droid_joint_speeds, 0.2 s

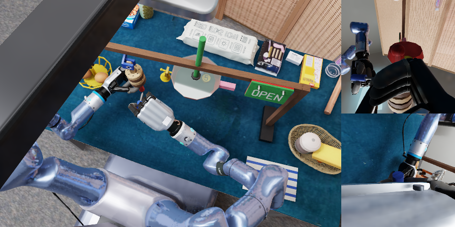R joints 43 -103 26 -79 -138 65 -11, 293 88 245, 19 72 -67, -12 70 71, 16, tips -23 87 131, -28 122 131, -29 83 76, -47 87 73, -63 88 64. L joints -41 -93 11 -87 63 86 -57, 400 142 176, 9 -95 29, 99 10 2, 19, tips 32 89 131, 37 127 130, 36 85 76, 53 87 71, 70 91 66. Camera 21 -129 1083, 32 13 -94, 36 -93 0

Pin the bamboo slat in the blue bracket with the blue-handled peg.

[0.09, -0.43, 0.22, 0.08, 0.11, 0.01, -0.17, 1.00, 0.000, 0.000, 0.000, 0.000, 0.000, 0.000, 0.000, 0.000, 0.000, 0.000, 0.000, 0.000, 0.000, 0.000, 0.000, 0.00, 0.00, 0.00, 0.00, 0.00, 0.00, 0.00, 1.00, -0.001, 0.005, -0.002, 0.000, 0.000, 0.000, 0.000, 0.000, 0.000, 0.000, 0.000, 0.000, 0.000, 0.000, 0.000]
